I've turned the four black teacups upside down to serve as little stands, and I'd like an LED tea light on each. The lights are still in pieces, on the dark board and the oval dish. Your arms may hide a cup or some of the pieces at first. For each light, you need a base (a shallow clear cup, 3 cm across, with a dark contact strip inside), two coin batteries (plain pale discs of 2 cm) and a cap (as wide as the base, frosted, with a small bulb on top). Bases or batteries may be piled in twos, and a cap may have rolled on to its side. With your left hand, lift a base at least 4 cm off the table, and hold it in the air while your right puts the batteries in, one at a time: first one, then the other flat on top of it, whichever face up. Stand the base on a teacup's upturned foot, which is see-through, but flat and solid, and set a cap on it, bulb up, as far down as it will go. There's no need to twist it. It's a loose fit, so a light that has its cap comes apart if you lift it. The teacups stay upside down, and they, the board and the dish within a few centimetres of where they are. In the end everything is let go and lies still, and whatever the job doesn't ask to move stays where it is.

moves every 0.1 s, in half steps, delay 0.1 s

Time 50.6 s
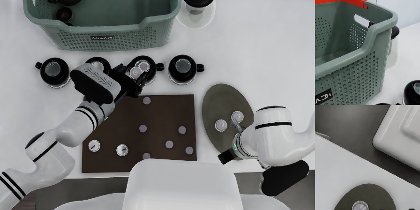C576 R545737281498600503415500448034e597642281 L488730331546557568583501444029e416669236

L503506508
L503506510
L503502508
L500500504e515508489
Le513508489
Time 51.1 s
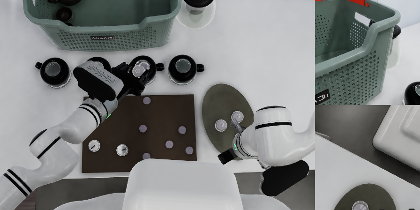C576 R545737281498600503415500448034e597642281 L490731332546557568583501444029e418670236

hold
hold
hold
hold
hold
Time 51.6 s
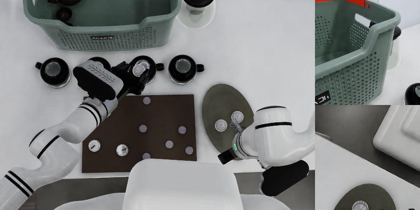C576 R545737281498600503415500448034e597642281 L490731332546557568583500445029e420671235

hold
hold
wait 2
L504502506
L507502512
L511510515
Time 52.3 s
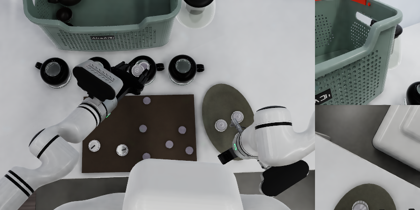C576 R545737281498600503415500448034e597642281 L489732333545558568583500445029e420671235

L511520513
L508516507e520510497
L510506505e520510495
L510508505
L508508507
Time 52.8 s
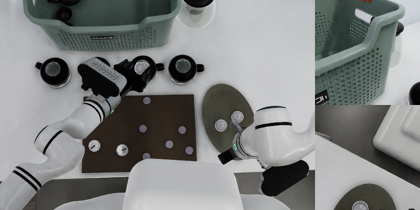C576 R545737281498600503415500448034e597642281 L491736335545558568583500445029e424672236

L509502511
L509498511
L507498509
L508498507
L508498505498502502500
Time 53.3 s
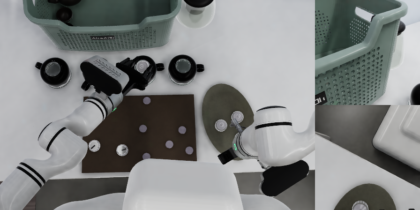C576 R545737281498600503415500448034e597642281 L492737337545557568583500445029e425673238

L506500504494502504500
L504502504492500505500e515504509
L502502504489500507500e519506511
L508504499488500507500
L508506499487502509500
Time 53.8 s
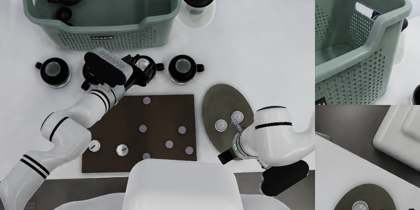C576 R545737281498600503415500448034e597642281 L492737338543563564583500445029e428673242

L506506498487500509500
L502508498487500509500
L502510496485502509500e495486544
L500510496485502509500e489484547
L496510496489502511500
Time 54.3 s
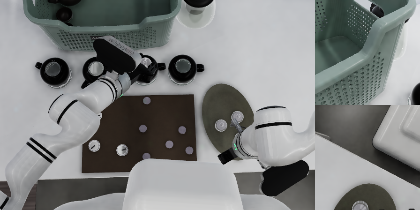C576 R545737281498600503415500448034e597642281 L494737339539572557583500445029e430672249

L496510496493500508500
L494510494e495496510
L494510494e494496506
L494510494
L494510494
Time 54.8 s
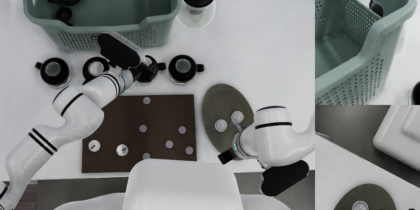C576 R545737281498600503415500448034e598642281 L494737339537575555583500444029e429671253

L494510494
L494510494
L494510494
R488494525509500511500 L494510494
R477486551517500521500 L494510494
R474484564520502525500 L494510494
R474484564522502528500 L494510494
R485490539513502517500 L494510494
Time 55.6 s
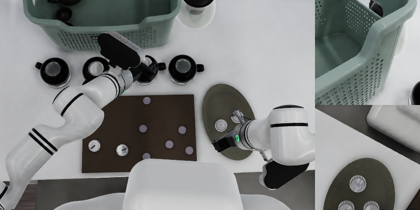C576 R539734290483597515415493447034e603640277 L494737339537575555583500444029e429671253

R487490541513502517500 L494510494
R474486556519500523500 L494510494
R489492543513502515500 L494510494
R487492541513502517500 L494510494
R474486556519500523500 L494510494
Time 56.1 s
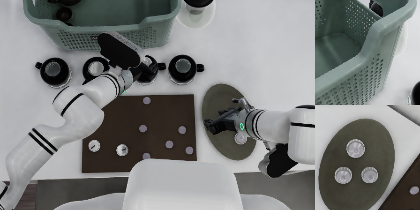C576 R533731302467590527417486446034e610640270 L494737339537575555583500444029e429671253

R487492541513502517500 L494510494
R485490541513502517500e510514469 L494510494
R476486557519500523500 L494510494
R483492539513502517500 L494510494
R484492533511502517500 L494510494
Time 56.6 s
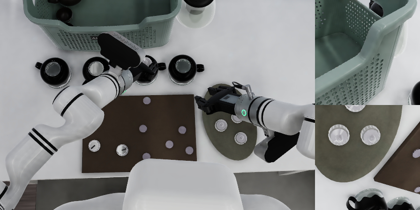C576 R527727314451578539420479443034e613643263 L494737339537575555583500444029e429671253

R479488539515500519500 L494510494
R483490539513500517500 L494510494
R486494523507500511500 L494510494
R489496519505500508500 L494510494
R489494521507500509500 L494510494
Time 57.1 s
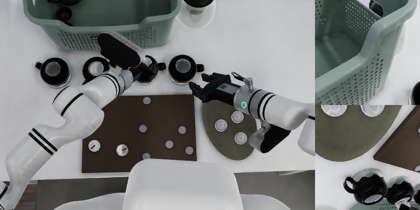C576 R523725322442567546423475441034e613646260 L494737339537575555583500444029e429671253

R493496520507500509500 L494510494
R493496516505500508500 L494510494
R495498512504500506500 L494510494
R495498510504500504500 L494510494
R495498510504500504500 L494510494
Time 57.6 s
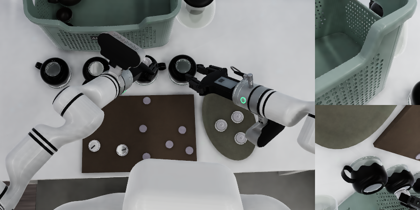C576 R521724327438560550425473439034e612648259 L494737339537575555583500444029e429671253

R495498512504500504500 L494510494
R495500512504500504500 L494510494
R498500506 L494510494
L494510494
L494510494
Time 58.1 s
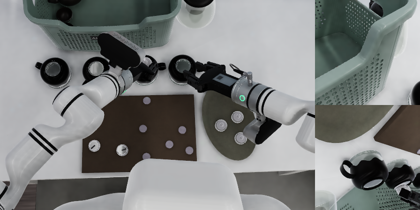C576 R520723329436557551426472439034e611649259 L494737339537575555583500444029e429671253

L494510494
L494510494
L494510494
L494510494
L494510494
L498502498
L500494500500500500500
L500494500504500496500
L500496500509500493500
L498500498512500493500e481500479
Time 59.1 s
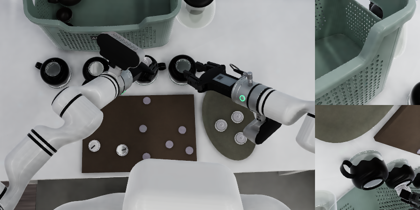C576 R520723329436557551426472439034e611649259 L494736339538574556583500444029e428671252

L498500498512500493500e483502477
L496500500508502497500
hold
hold
hold
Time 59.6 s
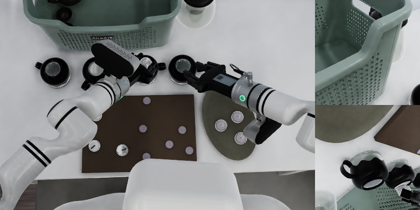C576 R520723329436557551426472439034e611649259 L494736339541568561583500444029e426671248

hold
L502500502
L502500504
L504500504
L504498504
L504500502
L504500502
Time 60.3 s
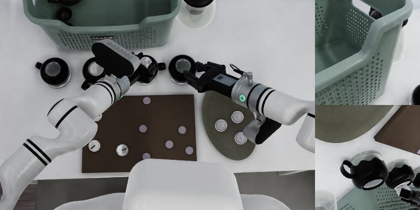C576 R520723329436557551426472439034e611649259 L494737340541568561583500444029e426671249

L504502502
L504502502
L504502502
L504500502
L504500502
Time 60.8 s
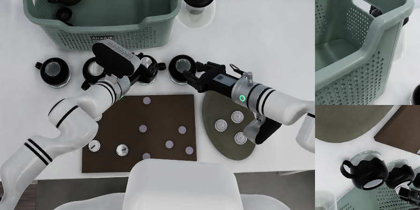C576 R520723329436557551426472439034e611649259 L494737340541568561583500444029e426671249

hold
hold
hold
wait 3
L500502500498500502500
L500502500496500504500
